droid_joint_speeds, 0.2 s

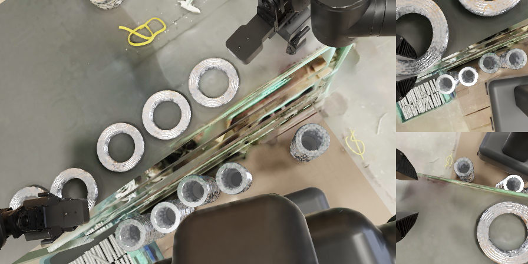R joints -111 -53 104 -120 -12 38 84, 423 -181 94, 0 0 -100, 89 45 0, 44. L joints 1 161 -39 -141 39 -11 -23, 217 395 43, -1 -1 -100, -99 16 1, 23. Camera 147 -58 853, 19 14 -97, -30 -94 -19

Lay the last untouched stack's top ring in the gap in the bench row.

[0.00, 0.00, 0.00, 0.00, 0.00, 0.00, 0.00, 0.53, 0.22, -0.10, 0.33, 0.24, 0.28, 0.13, -0.13, 1.00]
